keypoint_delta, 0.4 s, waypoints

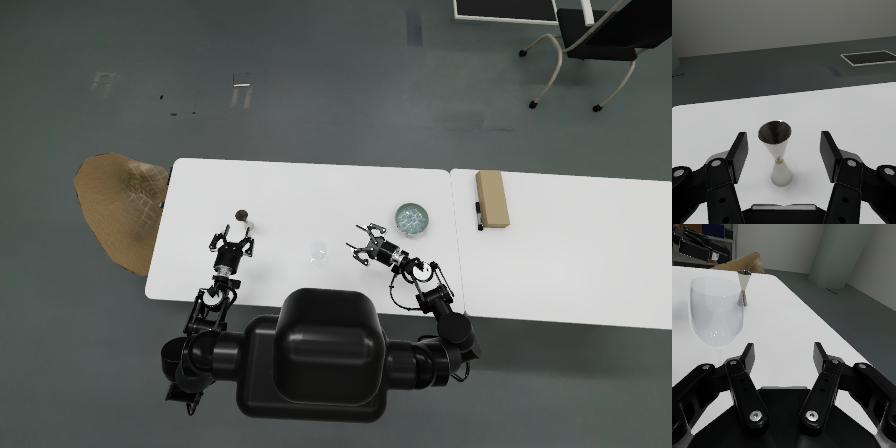R 77 1040 339, -80 27 54, 48 -24 84, 67. L -321 1048 366, 10 24 97, 99 8 -12, 67. Camera 1212, 2 94 34, 100 -2 0

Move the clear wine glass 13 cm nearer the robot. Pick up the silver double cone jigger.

R478551443499503477486540473 L486551495493517496501531490
